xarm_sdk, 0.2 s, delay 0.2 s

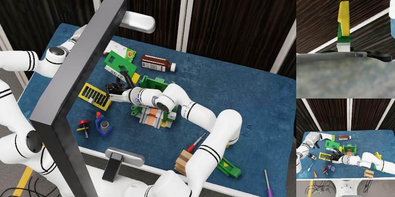R 437 112 284, 91 40 6, -15 48 -87, 18, tips -14 82 137, -25 117 137, -27 81 80, -45 84 77, -63 89 72. L 482 222 316, -7 -20 -98, 99 -10 -5, 77, tips 12 58 144, 24 149 142, 30 85 81, 49 88 78, 67 93 74. Camera -295 -242 1502, 47 16 -87, 31 -95 0
right.set_servo_cartesian([437.1, 111.7, 283.7, -85.7, 29.8, -64.1])
right.set_gripper_position(149)
right.move_thumb(-13.6, 81.6, 137.3)
right.move_index(-25.3, 116.9, 136.6)
right.move_middle(-27.2, 80.6, 80.3)
right.move_ring(-45.2, 84.1, 76.9)
right.move_little(-63.2, 88.6, 71.8)
left.set_servo_cartesian([482.0, 222.1, 315.9, -177.0, 11.8, 84.9])
left.set_gripper_position(637)
left.move_thumb(11.7, 57.7, 144.0)
left.move_index(24.2, 148.6, 142.0)
left.move_middle(30.4, 85.3, 81.1)
left.move_ring(48.8, 88.4, 78.5)
left.move_little(66.5, 93.2, 74.0)

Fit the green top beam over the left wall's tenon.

right.set_servo_cartesian([430.4, 68.1, 309.0, -82.8, 32.0, -61.7])
right.set_gripper_position(0)
right.move_index(-25.3, 117.7, 137.0)
left.set_servo_cartesian([478.7, 268.6, 320.5, -179.9, 9.5, 91.1])
left.set_gripper_position(695)
left.move_thumb(11.7, 58.1, 144.0)
left.move_index(24.2, 148.1, 142.0)
left.move_ring(48.8, 88.4, 78.4)
